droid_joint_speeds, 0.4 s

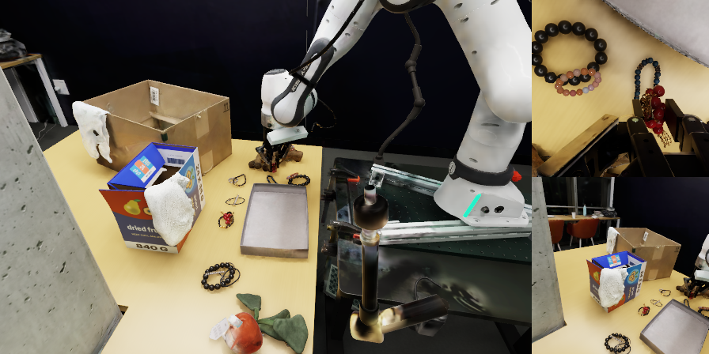R joints -18 41 0 -114 -2 155 36, 572 -176 82, 0 0 -100, 79 61 0, 27. Camera 404 752 683, 17 -80 -57, -98 -21 0

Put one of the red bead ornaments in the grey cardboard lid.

[0.00, 0.00, 0.00, 0.00, 0.00, 0.00, 0.00, 1.00]
